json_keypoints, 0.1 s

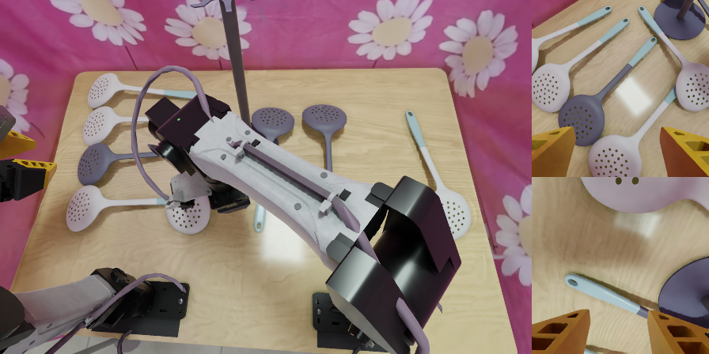R 216 43 105, 2 -4 -100, 94 34 0, 41. L 223 349 224, 52 -40 -75, -61 -79 0, 60. Camera 64 -47 614, 34 5 -94, 6 -100 -3
{"right": {"points": [214.1, 47.1, 224.8, 187.8, 32.4, 104.8, 244.6, 53.2, 105.1]}, "left": {"points": [159.6, 397.2, 314.4, 198.2, 316.9, 224.5, 247.0, 380.5, 224.4]}}

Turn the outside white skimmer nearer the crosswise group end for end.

{"right": {"points": [214.7, 54.9, 225.4, 196.0, 28.9, 105.7, 235.4, 76.4, 105.2]}, "left": {"points": [159.8, 397.0, 314.5, 198.4, 316.8, 224.7, 247.1, 380.3, 224.5]}}
